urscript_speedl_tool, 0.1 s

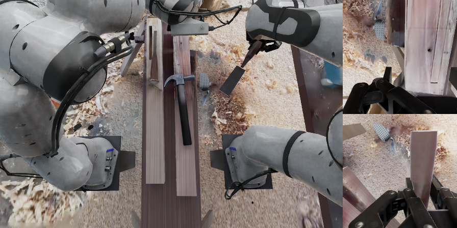R 325 714 419, -1 100 -2, 80 0 -60, 31. L 49 763 519, 2 100 5, -100 3 -1, 89. Camera 888, -1 98 21, 100 1 0

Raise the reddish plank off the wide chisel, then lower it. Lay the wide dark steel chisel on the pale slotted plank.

speedl(in_tool([-0.124, -0.054, 0.004, -0.01, 0.00, -0.21]), a=5) # right
rq_move(254) # right
speedl(in_tool([0.001, 0.007, -0.118, -0.02, 0.02, 0.02]), a=5) # left
rq_move(0) # left
